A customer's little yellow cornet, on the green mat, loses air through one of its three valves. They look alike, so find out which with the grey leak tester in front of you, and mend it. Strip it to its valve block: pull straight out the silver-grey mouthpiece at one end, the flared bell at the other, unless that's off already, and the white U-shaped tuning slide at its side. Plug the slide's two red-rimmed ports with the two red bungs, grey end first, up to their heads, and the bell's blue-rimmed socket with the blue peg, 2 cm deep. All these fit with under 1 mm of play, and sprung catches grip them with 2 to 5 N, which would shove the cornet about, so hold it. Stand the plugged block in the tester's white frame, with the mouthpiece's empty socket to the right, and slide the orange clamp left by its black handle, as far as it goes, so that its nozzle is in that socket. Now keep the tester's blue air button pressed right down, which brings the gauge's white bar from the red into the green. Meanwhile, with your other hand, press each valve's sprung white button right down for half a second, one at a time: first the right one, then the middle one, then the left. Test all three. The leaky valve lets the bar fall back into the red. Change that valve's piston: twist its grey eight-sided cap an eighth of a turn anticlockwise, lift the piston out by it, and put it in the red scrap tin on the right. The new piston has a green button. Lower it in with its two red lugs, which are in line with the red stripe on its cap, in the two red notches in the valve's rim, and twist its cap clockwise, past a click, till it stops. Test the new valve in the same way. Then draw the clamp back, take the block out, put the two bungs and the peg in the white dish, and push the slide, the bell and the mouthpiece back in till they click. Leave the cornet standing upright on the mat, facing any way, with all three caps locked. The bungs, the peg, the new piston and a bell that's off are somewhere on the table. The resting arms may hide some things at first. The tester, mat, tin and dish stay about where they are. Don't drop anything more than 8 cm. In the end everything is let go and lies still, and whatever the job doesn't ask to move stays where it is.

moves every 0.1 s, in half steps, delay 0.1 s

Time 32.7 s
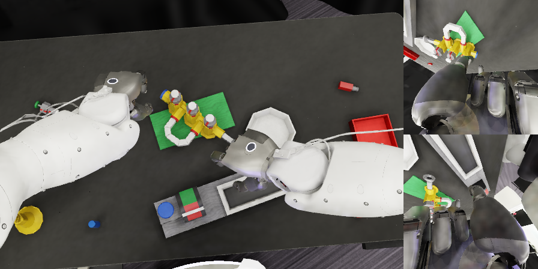C576 R519702284486598489558499419042e593593259 L469702325515599505466501594025e435597252

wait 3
R500470500
R500440500
R500432500
R500432500
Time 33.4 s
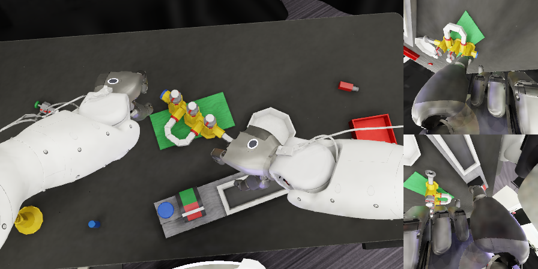C576 R519692283486598489558499418042e596589256 L469702325515599505466501594025e435597252

R500462500
R500492500
hold
hold
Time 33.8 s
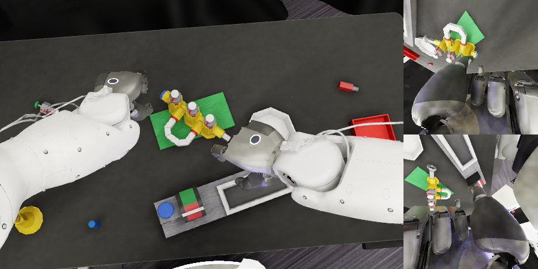C576 R519687283486598489558500418042e597585253 L469702325515599505466501594025e435597252

R501504514500504498500e496502504
R498516548503512492500e474508518
R491528584505522486500e447516533
R477534606507528485500e428526544
R458538611507532485500e414536547
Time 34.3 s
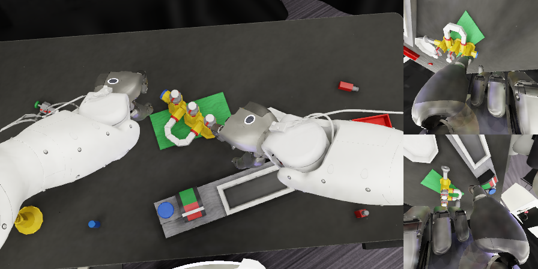C576 R517693301493600495544499410042e587589259 L469702325515599505466501594025e435597252

R441536601507532487500e406546542
R429532580505528492500e409550534
R427528556502526496500e418548523
R437522535500520498500e434540514
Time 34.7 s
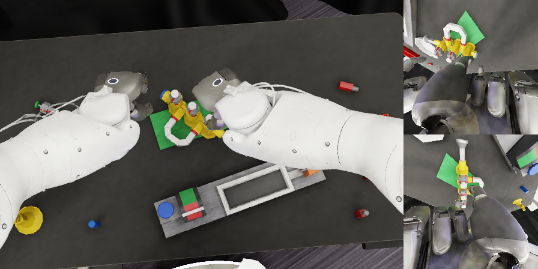C576 R503700320499600500521500402042e570598266 L469702325515599505466501594025e435597252

R459514514500510500500e461526507
R486506503e486510503
hold
hold
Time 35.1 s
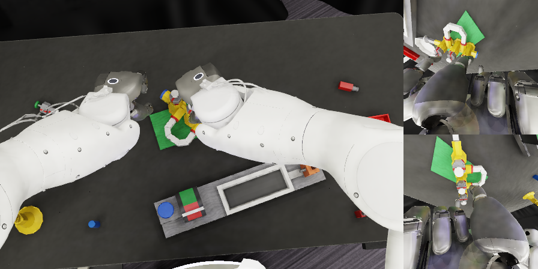C576 R498701322499600500517500401042e562605268 L469702325515599505466501594025e435597252

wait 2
R502534504e490524505
R503596506e475568512
R504606498498496500500e473574510
R503550494e488534503
R500508500
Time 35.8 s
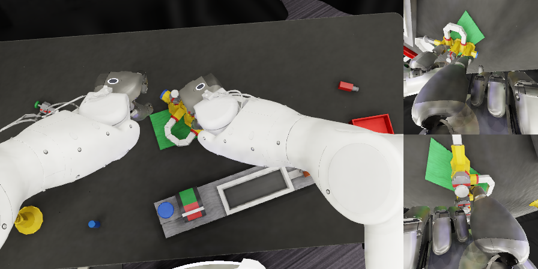C576 R499718322499600499518499402042e559613269 L469702325515599505466501594025e435597252

hold
hold
hold
R498500500500500500460
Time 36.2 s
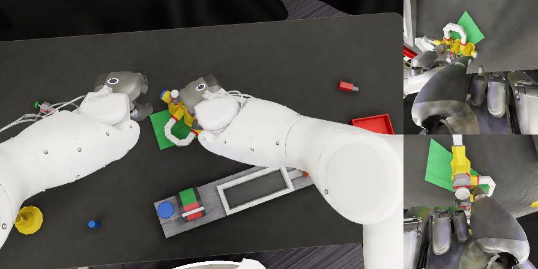C576 R499718323499600499518499402042e559613269 L469702325515599505466501594025e435597252

R498500500500500500460
R500500500500500500473
R500500500500500500473
R500500500500500500473
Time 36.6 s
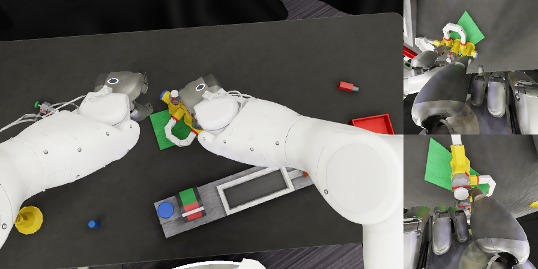C576 R499718323499600499518499402030e559613269 L469702325515599505466501594025e433597251

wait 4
L468500501e485496493
L410500496e458492480
L400500491e454490478
L452500494e479496488
L492498499
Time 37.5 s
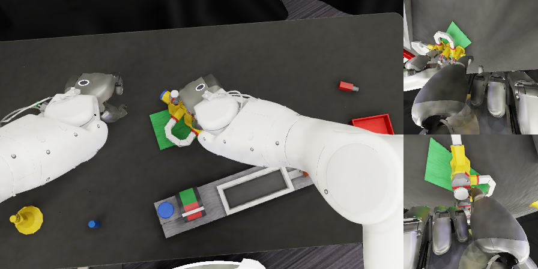C576 R499718323499600499518499402030e559613269 L454702323515599504466501594025e428596248

hold
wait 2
R500494500
R500490500
R500494500500486500490
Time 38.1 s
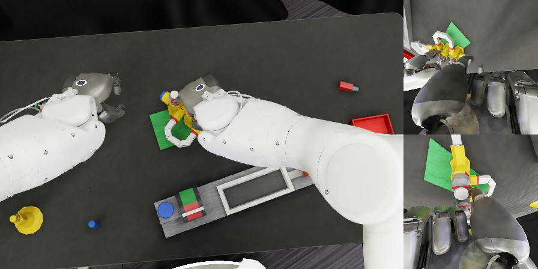C576 R498717323499600499518499402030e559613269 L454701324515599505466501594025e428596248

R498498500500472500490
R500500502502470500490
R498500502502470500490e520512502
R498500502500470500490e522516502
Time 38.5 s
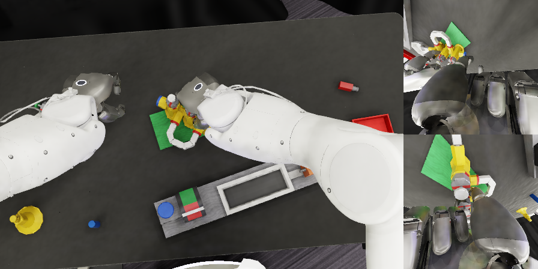C576 R498717322499600500541500409030e560613269 L454701323515599505466501594025e428596248

R500502500500470502490
R498500500500468502490
R498500500500468500490
R498500500500484500490
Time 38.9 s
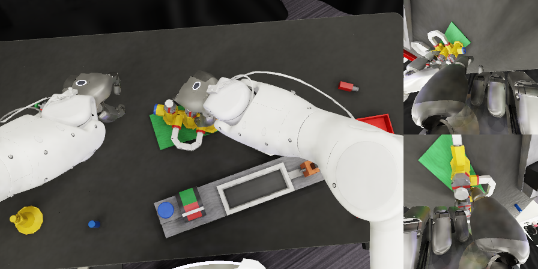C576 R498717322499600499562500421030e562615270 L454701323515599505466501594025e428596248

hold
hold
hold
L489504491502502500500e492500495
L461514468504510498500e469500483
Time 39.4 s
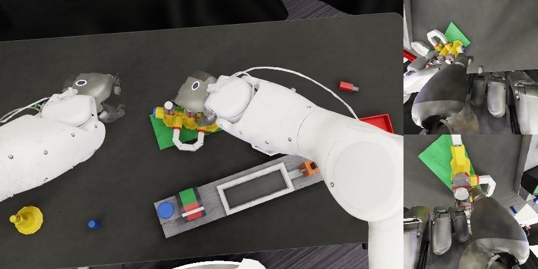C576 R497717322499600499563500422030e562616270 L453702323515599505467500594025e425596246

L430528434505520494500e443502467
L419538392503528488500e424506451
L429542351500534482500e415508436
L456536317498538476500e414512424
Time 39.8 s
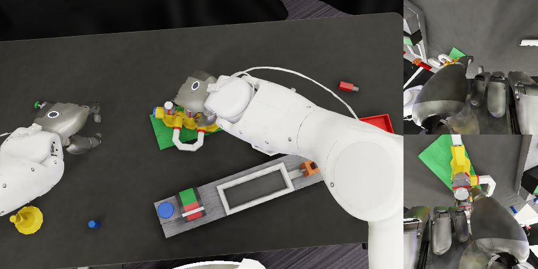C576 R497717322499600499563500422030e562616270 L438710300524597503489500599025e412597237

L487524304497538470500e423514421
L512510316497534468500e438516426
L523498353500526472500e455514440
L518494413502514482500e475510464
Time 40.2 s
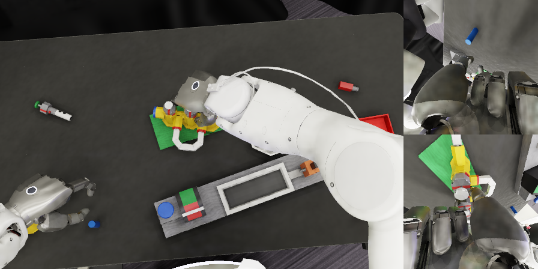C576 R497717322499600499563500422030e562616270 L439713261545589492516501599025e399600224

L507498468501504494500e491504487
L500500496
hold
hold
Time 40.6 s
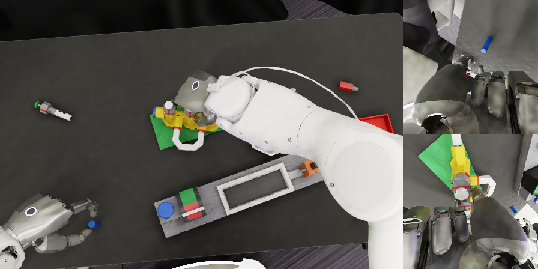C576 R497717322499600499563500422030e562616270 L440713257547588491518500598025e397603222

hold
L496516500e503512510
L494552499e509542529
L499576494e515566539
L503564490e513556529
L503528494e505524510
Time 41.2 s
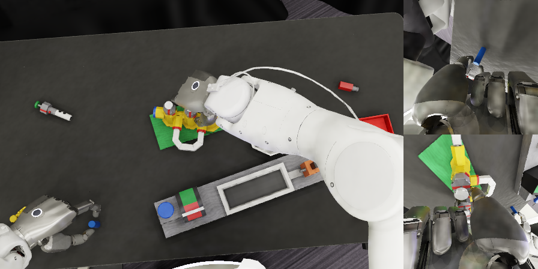C576 R497717322499600499563500422030e562616270 L439724257547588492517500598025e399609226

L500504498
hold
hold
hold
L500500498500500500475
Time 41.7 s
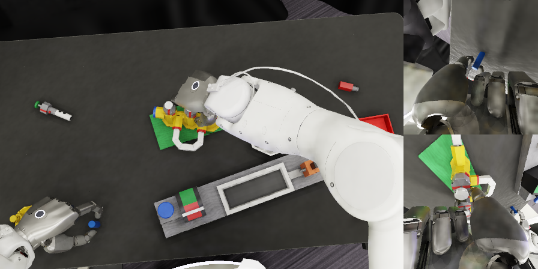C576 R497717322499600499563500422030e562616270 L440726256547588492518500598025e399612227

L500500500500500500475
L500500502500500500492
L500500500500500500492
L500500500500500500492
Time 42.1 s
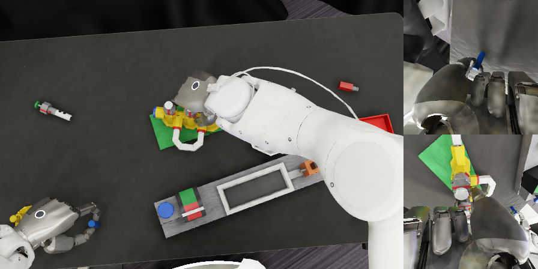C576 R497717322499600499563500422030e562616270 L440726256547588491518500598011e399610225

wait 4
L500470500
L500440500
L500432502e475444446
L500432502e474450433
L498462504
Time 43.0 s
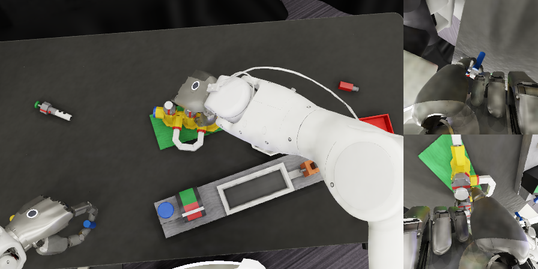C576 R497717322499600499563500422030e562616270 L440712256547588491518501598011e396602220

L500492504
hold
hold
L500470500
L500440500
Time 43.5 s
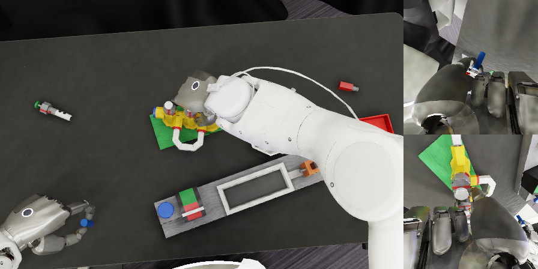C576 R497717322499600499563500422030e562616270 L440708256547588491518500598011e395597215

L500432502
L500432502e506446458
L500460502e502472472
L500490502
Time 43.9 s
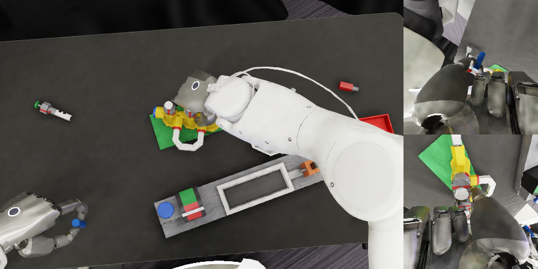C576 R497717322499600499563500422030e562616270 L440696256547588492518500598011e396588209

hold
hold
L498502502498502502493e500500502
L494510503497504506493e503502508
L489520507497510514493e506504519
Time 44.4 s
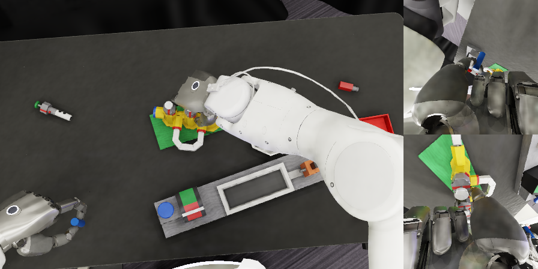C576 R497717322499600499563500422030e562616270 L439697257545588490519501598011e396587210

L485530513494514520493e510504527
L480536520494518526493e511508535
L476542526493522532493e514512541
L475548536495522536493e518518548
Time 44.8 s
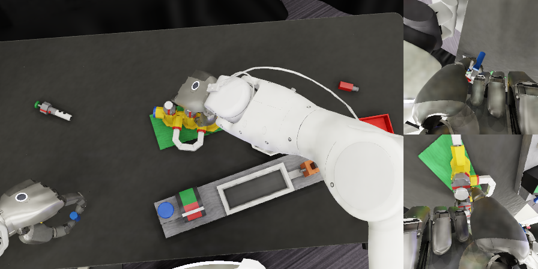C576 R497717322499600499563500422030e562616270 L435704261525595481531511594011e399590217

L478550548496524540493e521524554
L481550561500526542493e523532556
L488550573506526543493e525540556
L499548584510524543493e529548557
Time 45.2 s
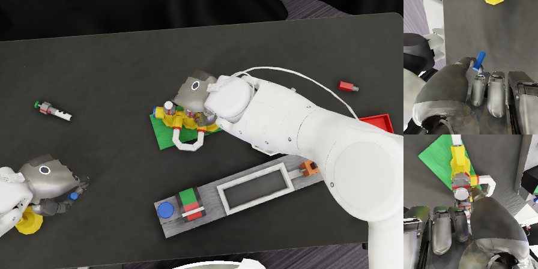C576 R497717322499600499563500422030e562616270 L431713273494598479542521588011e403595227

L512544595514522541493e531556557
L523540602519518538493e533564553
L535534605523514536493e536570547
L545526604525510532493e539576540
